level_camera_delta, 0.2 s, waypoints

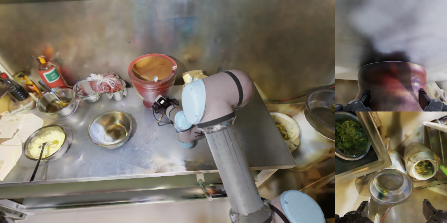R 988 379 292, 18 87 47, -95 3 31, 87. L -52 802 720, -39 46 80, -90 0 -44, 79. Camera 866, -1 78 63, 100 2 0

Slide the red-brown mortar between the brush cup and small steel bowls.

R500500500500500500501 L495497509501501500499
